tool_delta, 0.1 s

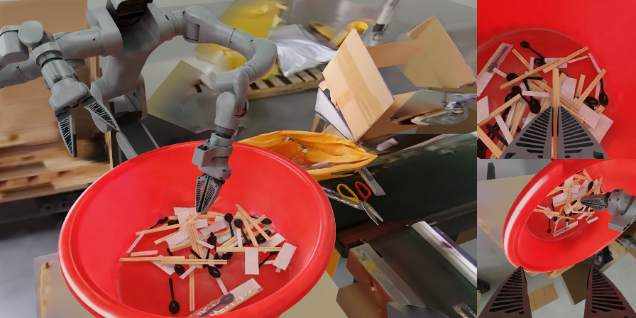R -377 554 892, 52 62 -59, 86 -39 33, 119. L -115 823 928, -29 88 -38, -80 0 60, 8. Camera 927, 0 56 83, 100 0 0

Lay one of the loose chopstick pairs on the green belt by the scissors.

L501498495501500498495
